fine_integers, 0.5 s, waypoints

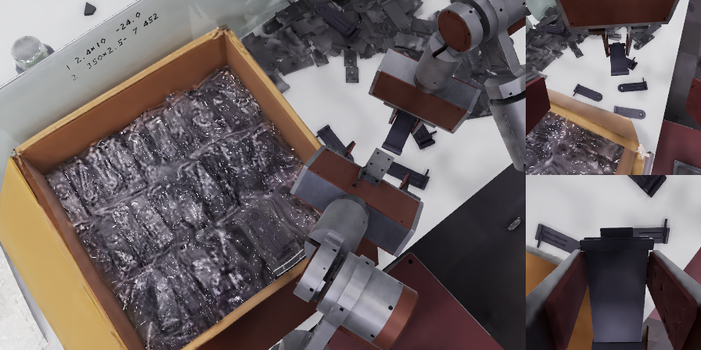R 480 -260 180, -1 0 -100, -93 -36 1, 36. L 434 -106 331, 22 -68 -71, -96 -29 -1, 84. Base. Camera 344 187 1102, 23 -20 -95, -65 -76 0
47952,-25985,18020,25821,-17813,-116,3557,43442,-10613,33105,20467,-15183,8599,8400,0,0,0

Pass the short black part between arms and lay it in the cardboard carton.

47445,-23824,24216,25228,-18783,-52,0,43464,-10608,33154,20472,-15196,8608,8400,-2,-1,5
